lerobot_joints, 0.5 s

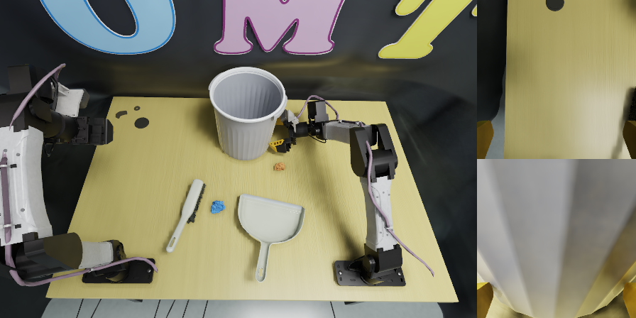R joints 13 141 96 -3 -68 -50, 488 -102 55, 5 96 -27, 100 -3 7, 94. L joints 13 76 99 -85 7 11, 270 413 317, 48 -1 -87, 1 -100 2, 94. Camera -153 35 882, 53 -1 -85, 1 -100 2
{"right_j1.pos": 12.6, "right_j2.pos": 141.5, "right_j3.pos": 96.3, "right_j4.pos": -2.7, "right_j5.pos": -67.8, "right_j6.pos": -50.0, "right_grip.pos": 100, "left_j1.pos": 13.2, "left_j2.pos": 75.9, "left_j3.pos": 98.8, "left_j4.pos": -84.7, "left_j5.pos": 7.3, "left_j6.pos": 10.7, "left_grip.pos": 100}

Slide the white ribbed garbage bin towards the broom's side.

{"right_j1.pos": 11.1, "right_j2.pos": 140.8, "right_j3.pos": 96.1, "right_j4.pos": -6.0, "right_j5.pos": -68.3, "right_j6.pos": -52.6, "right_grip.pos": 100, "left_j1.pos": 10.6, "left_j2.pos": 74.0, "left_j3.pos": 96.6, "left_j4.pos": -83.9, "left_j5.pos": 5.7, "left_j6.pos": 8.6, "left_grip.pos": 74}
